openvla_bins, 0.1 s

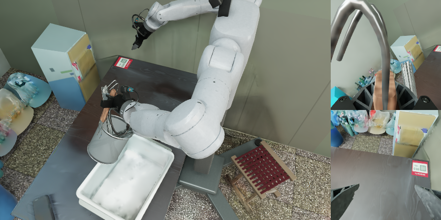R -170 -367 1505, -57 42 71, 19 -77 60, 82. L -233 -55 1064, -68 -37 64, 71 -8 70, 14. Camera 1327, 0 -61 -79

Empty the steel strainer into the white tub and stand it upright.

128 128 128 128 128 128 254 125 147 116 122 120 123 0
